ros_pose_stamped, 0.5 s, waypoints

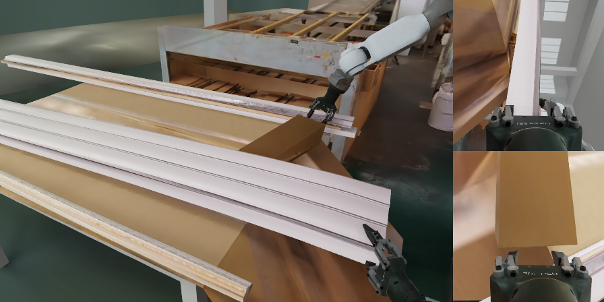R 577 -365 53, 36 12 -92, 91 -26 32, 59. L 264 264 126, 62 -78 -4, 6 0 100, 53. Camera 261 825 626, 46 -73 -51, -85 -53 0
right_pose: {position: {x: 0.5769, y: -0.3648, z: 0.0534}, orientation: {x: 0.772, y: 0.604, z: 0.184, w: 0.066}}
right_gripper: {position: 0.0593}
left_pose: {position: {x: 0.2639, y: 0.2644, z: 0.1256}, orientation: {x: 0.675, y: 0.253, z: 0.214, w: 0.660}}
left_gripper: {position: 0.0534}

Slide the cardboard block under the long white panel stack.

right_pose: {position: {x: 0.5962, y: -0.3324, z: 0.0317}, orientation: {x: 0.772, y: 0.605, z: 0.182, w: 0.065}}
right_gripper: {position: 0.0589}
left_pose: {position: {x: 0.2713, y: 0.2621, z: 0.1409}, orientation: {x: 0.659, y: 0.246, z: 0.223, w: 0.675}}
left_gripper: {position: 0.0349}
